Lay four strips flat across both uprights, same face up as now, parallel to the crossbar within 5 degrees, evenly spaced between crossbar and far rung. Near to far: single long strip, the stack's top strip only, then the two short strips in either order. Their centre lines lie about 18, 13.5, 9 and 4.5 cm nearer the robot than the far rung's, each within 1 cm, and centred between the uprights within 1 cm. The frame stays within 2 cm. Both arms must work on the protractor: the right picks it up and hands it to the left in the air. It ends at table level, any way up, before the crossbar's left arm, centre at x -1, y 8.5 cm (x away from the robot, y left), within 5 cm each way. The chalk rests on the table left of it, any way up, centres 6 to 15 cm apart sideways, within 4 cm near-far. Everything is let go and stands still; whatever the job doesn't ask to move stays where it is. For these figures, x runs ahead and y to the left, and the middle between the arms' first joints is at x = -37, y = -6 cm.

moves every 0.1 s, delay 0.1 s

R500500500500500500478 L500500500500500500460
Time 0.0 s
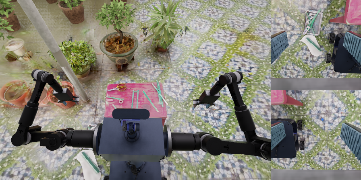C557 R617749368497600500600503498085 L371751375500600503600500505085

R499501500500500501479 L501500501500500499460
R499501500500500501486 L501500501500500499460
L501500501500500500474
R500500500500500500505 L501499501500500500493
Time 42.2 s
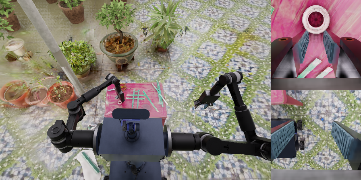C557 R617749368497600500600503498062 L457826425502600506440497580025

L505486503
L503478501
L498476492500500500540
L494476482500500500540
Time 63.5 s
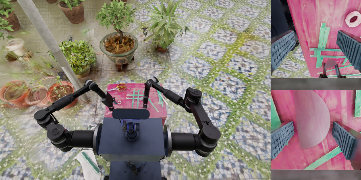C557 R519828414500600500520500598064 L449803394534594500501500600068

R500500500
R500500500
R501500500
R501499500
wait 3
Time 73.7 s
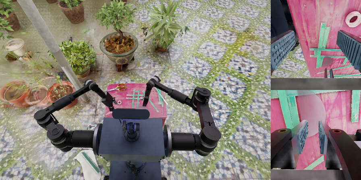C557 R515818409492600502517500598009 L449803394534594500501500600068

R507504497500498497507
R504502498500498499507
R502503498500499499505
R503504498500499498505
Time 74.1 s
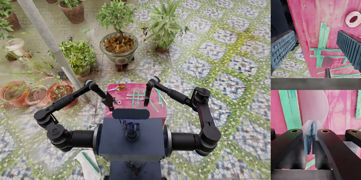C557 R518820408495600501514499599002 L449803394534594500501500600068

R504504498499499499505
R503504498499499499505
R503504499500499499505
R502503498500499499505
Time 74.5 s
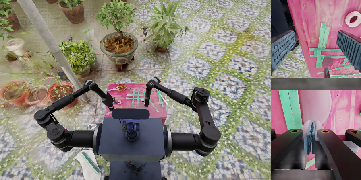C557 R519821407497600500513500599002 L449803394534594500501500600068

R503502498500499499505
R502502499500499499505
R502503499500499499505
R502502499500499499505
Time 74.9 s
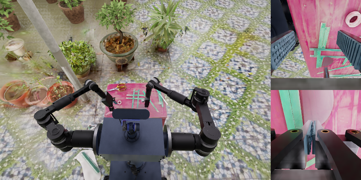C557 R520822407498600500512500599002 L449803394534594500501500600068

R502502499500499499505
R501502499500499500505
R501502499500500500505
R501501499499500499505
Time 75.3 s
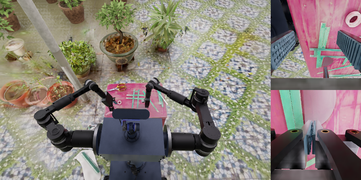C557 R521823406499600500510500599002 L449803394534594500501500600068

R502501499499499499505
R501502499500499500505
R501502500500499500505
R501501500500500499505
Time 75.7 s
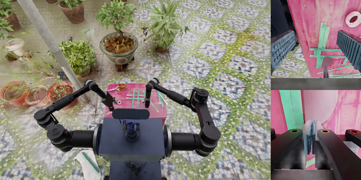C557 R521824406500600499509500600002 L449803394534594500501500600068

R501501500500500500505
R500502500500500500505
R500503499500500500505
R499501499500500500505
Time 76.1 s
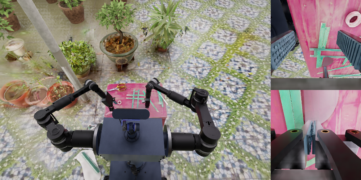C557 R522825406501600500509500600002 L449803394534594500501500600068

R500500500500500500505
R500500500500500500505
R500500500500500500505
R500501500500500500505
R500502500500500500505
R500502500500500500505
R500502500500500500505
R500502500500500500505
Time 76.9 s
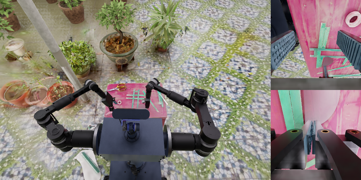C557 R522825406501600500509500600002 L449803394534594500501500600068

R500502500500500500505
R500502500500500500505
R500502500500500500505
R500502500500500500505
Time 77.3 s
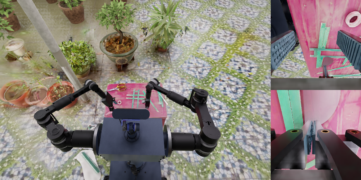C557 R522826406501600500510500600002 L449803394534594500501500600068

R500500500500500500505
R500500500500500500505
R500500500500500500505
R500499500500500500505
R500498500500500500505
R500498500500500500505
R500500500500500500505
R500501500500500500505
R498501502500500500505
R497500504500500500505
R496500505500500500505
R495500505500500500505
R495500505500500500505
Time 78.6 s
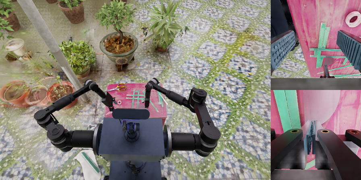C557 R520826408501600499510501600002 L449803394534594500501500600068

R495500505500500500505
R495500505500500500505
R495500505500500500505
R497494503500500500505
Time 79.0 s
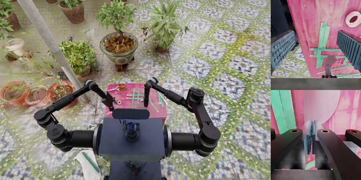C557 R519826409501600499510501600002 L449803394534594500501500600068

R498489501500500500505
R495492502500500500540
R492497503500500500540
R491499503500500500540
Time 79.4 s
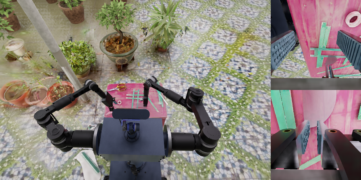C557 R517824411501600499510500600022 L449803394534594500501500600068

R491499503500500500533
R492499503500500500521
R494499502500500500511
R495500501
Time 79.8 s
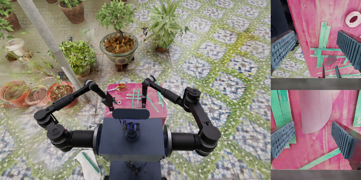C557 R514823412501600499510500600062 L449803394534594500501500600068

R495502501
R495502502
R495501502
R496501501
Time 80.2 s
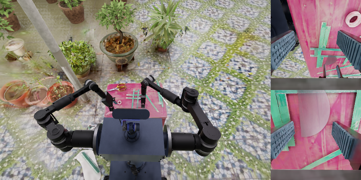C557 R513823413501600500510500600062 L449803394534594500501500600068

R496501501
R496501501
R497501501
R497501501
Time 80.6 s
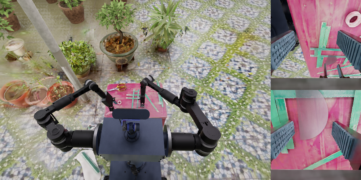C557 R511823414501600500510500600062 L449803394534594500501500600068

R497501501
R498501500
R498501500
R498501501
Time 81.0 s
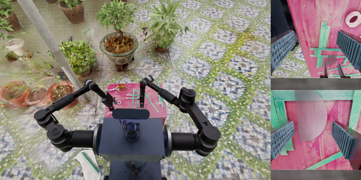C557 R510824414501600500510500600062 L449803394534594500501500600068

R497501501
R498501500
R499501500
R500502500
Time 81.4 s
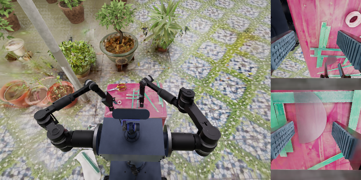C557 R509824415501600500510500600062 L449803394534594500501500600068

R500503500
R500503500
R499502499
hold
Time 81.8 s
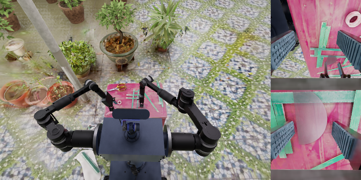C557 R509825414501600499510500600062 L449803394534594500501500600068

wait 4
R500501500
R499502500501499501500
R499502499
R500502499
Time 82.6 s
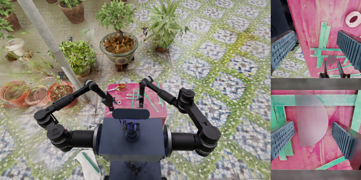C557 R508826414500600500509500600062 L449803394534594500501500600068

R499502499500499500500
R500502500
R500502500
R500503500
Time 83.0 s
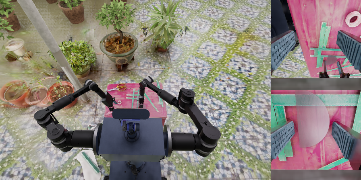C557 R508826414500600500508500600062 L449803394534594500501500600068

R500503500
R500503500
R500501500500500500493
R500500500500500500493
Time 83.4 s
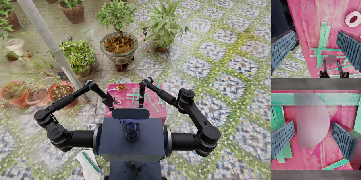C557 R508828414500600500508500600062 L449803394534594500501500600068

R500500500500500500495
hold
hold
hold
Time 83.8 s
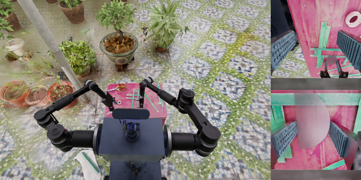C557 R508828414500600500508500600055 L449803394534594500501500600068

R500500500500500500495
R500500500500500500495
hold
hold
hold
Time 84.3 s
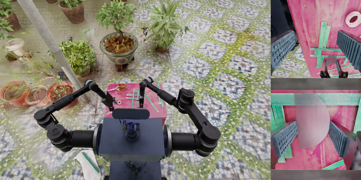C557 R508827414500600500508500600053 L449803394534594500501500600068

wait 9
R500499500
R500498500
hold
R500498500
R500497500
R500497500
R501498500
hold
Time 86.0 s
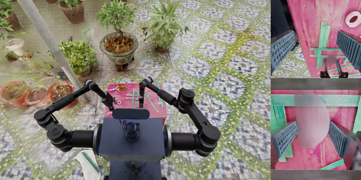C557 R508827413500600500508500600053 L449803394534594500501500600068

hold
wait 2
R498495498500500501500 L503500500
R496489496500500502500 L507499500
R496489494500499503500 L511498501
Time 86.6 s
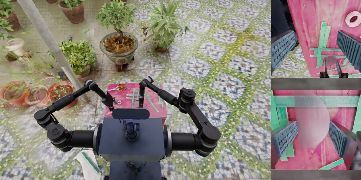C557 R508825413499600500508500600053 L450803394534594500501500600068

R495490493500499504500 L513498501
R495490494500500504500 L514498500
R497493496 L509498500
R496494496500499503500 L509498501
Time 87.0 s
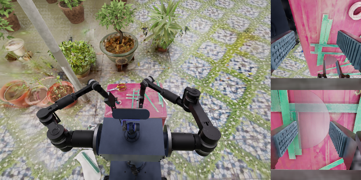C557 R505821410494600500507500600053 L455802394534594499501501600068

R494493494500499504500 L512498501
R495493493501500504500 L514498501
R494493492500499504500 L514498501
R496494495500499503500 L510498500
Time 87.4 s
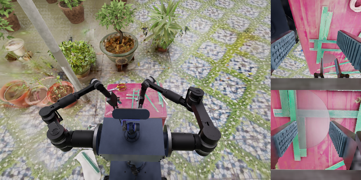C557 R503818407489599500506500600053 L460801394534594499501501600068

R496495496500500503500 L510498500
R495494494500500504500 L512498501
R494494493500499504500 L514498501
R494493493500499504500 L514498501
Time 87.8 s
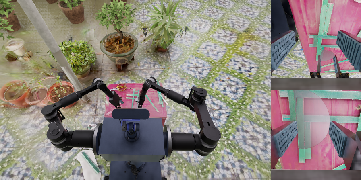C557 R500815404483599500505500600053 L465800394534594499501500600068

R495494493500500504500 L512498501
R496495494500500503500 L512498501
R495495494500499503500 L512498501
R495495495500499503500 L510498500
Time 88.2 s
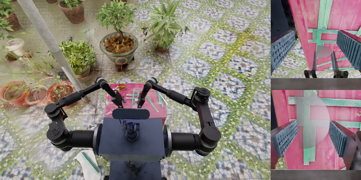C557 R498813402478598500504501600053 L470800395534594499501500600068

R496496495500500503500 L509499500
R497497496 L509499501
R497497496500500502500 L508499501
R497497497 L506499500
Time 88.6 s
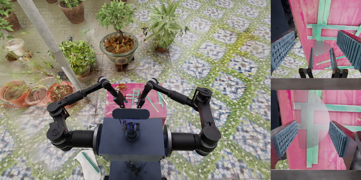C557 R496811400475597500503501600053 L474799395535594499501500600068

R498498497500499502500 L505499500
R497497497 L505499500
R498497497500500502500 L505499500
R498498497 L505499500
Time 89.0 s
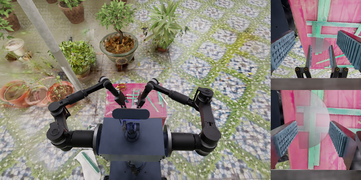C557 R495810398472596500503501600053 L476799395535594499501500600068

R498498498 L505499500
R498498498500500501500 L504499500
R498498498 L503500501
R499499498500500501500 L503500501
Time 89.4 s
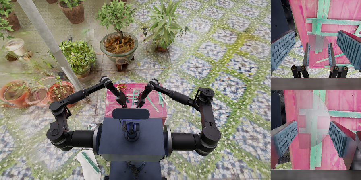C557 R494809397471596500503501600053 L478798395535594499501500600068

R499499498500499502500 L503499500
R499499498 L503499500501500500500
R499499499 L502500500
R499499499 L502500500
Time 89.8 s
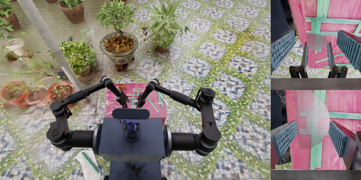C557 R494809397469595500502500600053 L479798395534594500501500600068

R499499499 L502500500
R499498498500500501500 L503499500
R499498498 L503499500
R499499499 L502500500
